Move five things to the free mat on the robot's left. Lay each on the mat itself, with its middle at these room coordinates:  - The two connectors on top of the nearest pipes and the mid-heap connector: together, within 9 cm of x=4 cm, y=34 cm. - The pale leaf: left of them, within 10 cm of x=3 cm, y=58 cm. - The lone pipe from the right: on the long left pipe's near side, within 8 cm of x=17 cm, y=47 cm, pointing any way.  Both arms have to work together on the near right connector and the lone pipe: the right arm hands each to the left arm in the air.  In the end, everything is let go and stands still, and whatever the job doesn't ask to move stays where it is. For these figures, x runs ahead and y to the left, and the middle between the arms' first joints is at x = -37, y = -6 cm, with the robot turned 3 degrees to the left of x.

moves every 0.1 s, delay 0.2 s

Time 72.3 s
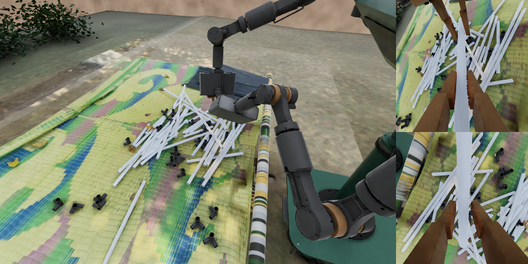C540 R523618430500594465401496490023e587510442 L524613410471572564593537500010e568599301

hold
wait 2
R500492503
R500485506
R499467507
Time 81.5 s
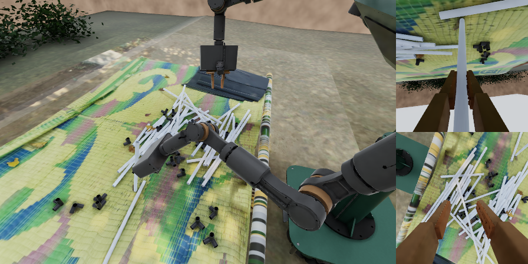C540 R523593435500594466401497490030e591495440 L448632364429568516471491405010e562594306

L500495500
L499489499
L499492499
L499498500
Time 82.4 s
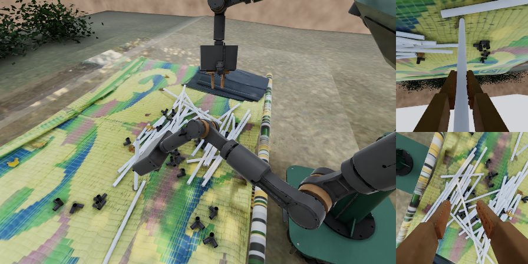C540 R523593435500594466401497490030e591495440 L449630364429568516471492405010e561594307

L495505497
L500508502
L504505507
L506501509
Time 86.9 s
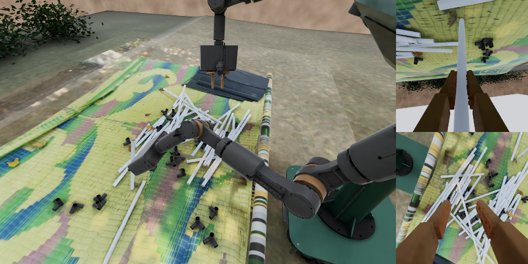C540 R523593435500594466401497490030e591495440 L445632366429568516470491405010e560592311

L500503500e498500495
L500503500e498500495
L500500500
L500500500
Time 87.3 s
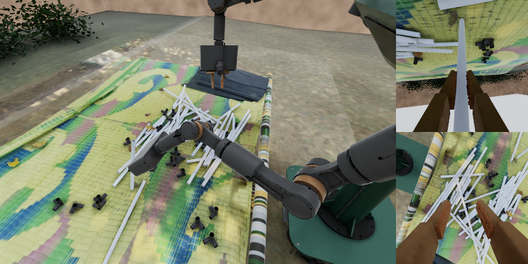C540 R523593435500594466401497490030e591495440 L444633366428568516471491405010e560592311

hold
hold
L503500503
L507500506
L508500507
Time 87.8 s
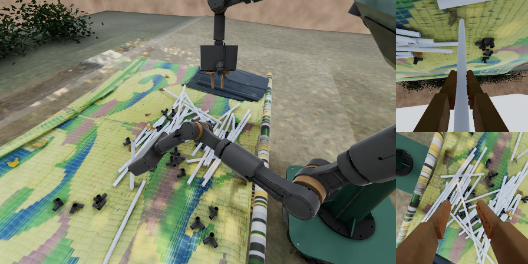C540 R523593435500594466401497490030e591495440 L444633366428568516471491405010e560592311

L507500508
L504500506
L503501506
L504501506
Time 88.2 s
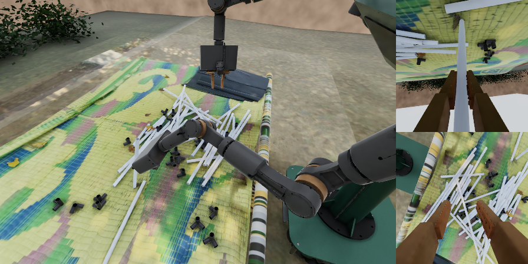C540 R523593435500594466401497490030e591495440 L447633368428568516471491405010e561592312

L504500506
L502500504
L501500504
L501500505
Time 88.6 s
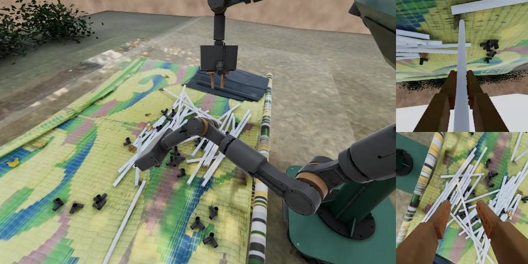C540 R523593435500594466401497490030e591495440 L448633371428568516471491405010e562592314

L502500505e504500508
L501500504e505500508
L501501504
L501501503
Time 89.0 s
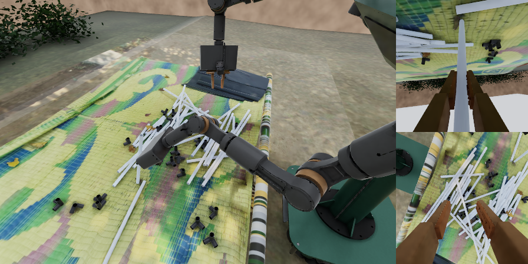C540 R523593435500594466401497490030e591495440 L449633373428568516471491405010e563592315

L501500503
L500495501
L500490499
L500492499
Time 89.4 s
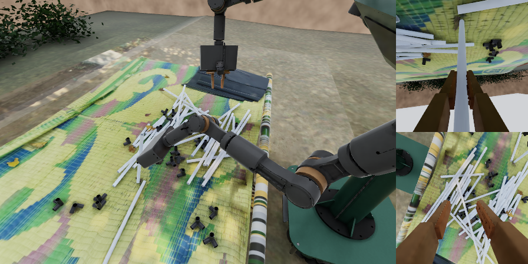C540 R523593435500594466401497490030e591495440 L449633374429568516471491405010e563592317

L500497500
hold
hold
L494501502
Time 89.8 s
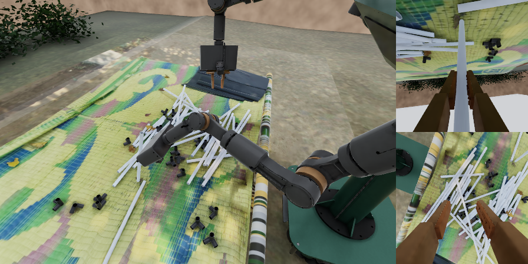C540 R523593435500594466401497490030e591495440 L449631374429568516471492405010e563592317

L489502504
L487501505
L488500504
L494504503
L499508503
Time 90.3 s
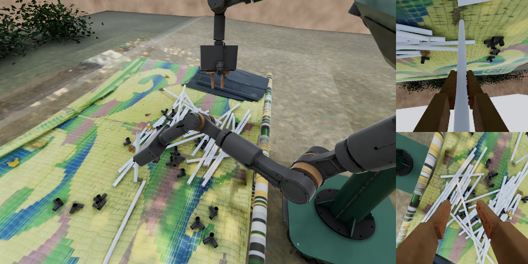C540 R523593435500594466401497490030e591495440 L446632375429569516470491405010e560589318

L504506506
L506502509
L504500506
L505500505
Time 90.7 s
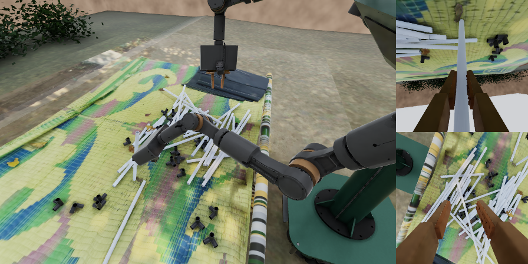C540 R523593435500594466401497490030e591495440 L445633377428568516471491405010e559588320

L507501505e509502508
L507501506e509502508
L507501505
L506500504
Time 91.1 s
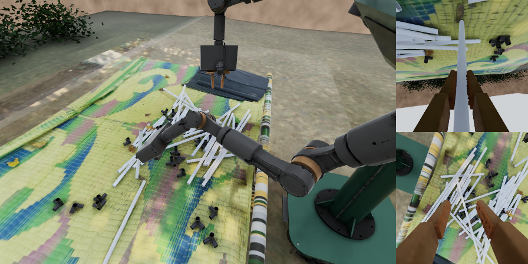C540 R523593435500594466401497490030e591495440 L447633380428568516470491405010e561588322

L506500503
L505501503
L505501502
L505500501
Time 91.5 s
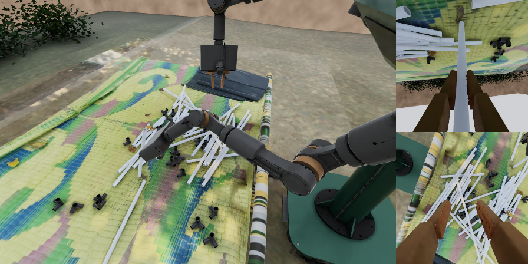C540 R523593435500594466401497490030e591495440 L449633381428568516471491405010e563589323

L505500501
L505501501
L504501502e507501506
L503501501e506500506
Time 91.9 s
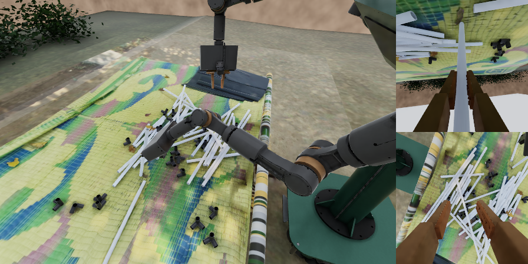C540 R523593435500594466401497490030e591495440 L451633381428568516471491405010e565590323

L502500501
L502500500
L501494500
L499489500
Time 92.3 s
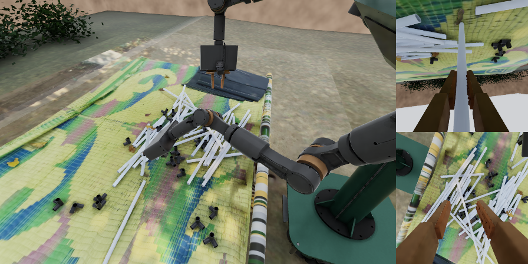C540 R523593435500594466401497490030e591495440 L453633382428568516470491405010e567590325

L498493500
L499498500
hold
hold
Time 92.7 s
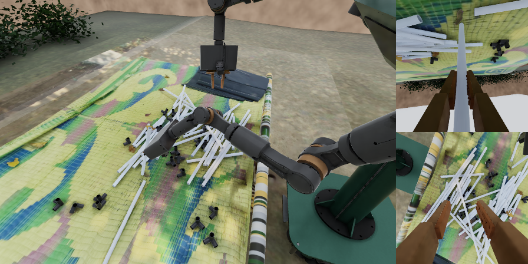C540 R523593435500594466401497490030e591495440 L453632382429569516471491405010e567590325

L496502504
L491503507
L489502509
L492500506
L499503503
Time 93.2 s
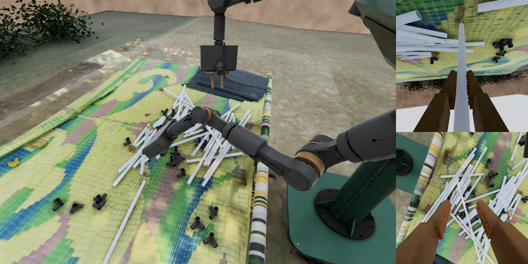C540 R523593435500594466401497490030e591495440 L452633383429569516470491405010e565589326

L503508501
L507505501
L511501502
L508501502
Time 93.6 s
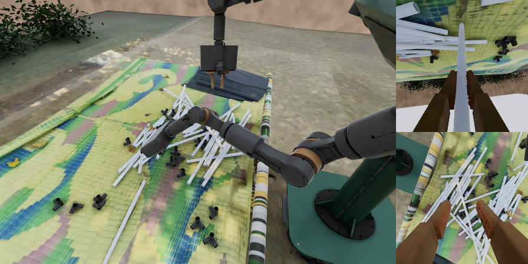C540 R523593435500594466401497490030e591495440 L450633385428568516471491405010e563587327

L507501500
L508499499
L508500500
L507501500e510503504
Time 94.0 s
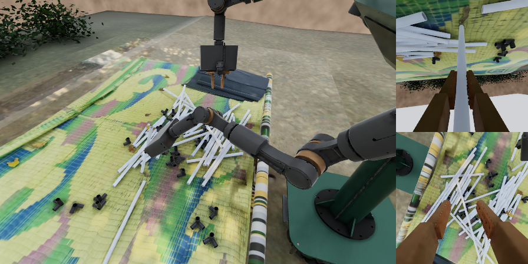C540 R523593435500594466401497490030e591495440 L453633385428568516471491405010e566589327

L507501499e511504504
L508501499
L506500499
L505500499
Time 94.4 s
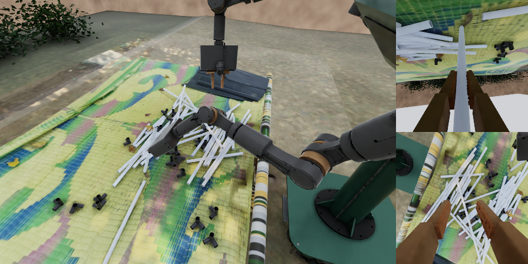C540 R523593435500594466401497490030e591495440 L456633386429568516470491405010e570590328

L504500498
L505501498
L504501498
L504501498
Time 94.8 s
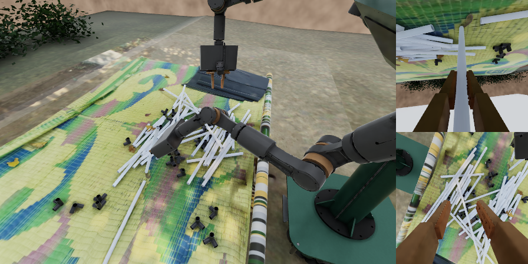C540 R523593435500594466401497490030e591495440 L458633385429568516471492405010e572592328

L503500499
L502500499
L502500499
L500495500
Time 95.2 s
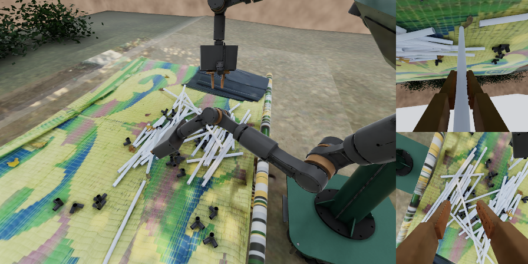C540 R523593435500594466401497490030e591495440 L460633384428568516471492405010e573593327

L498490501
L499493501
L500497500
hold
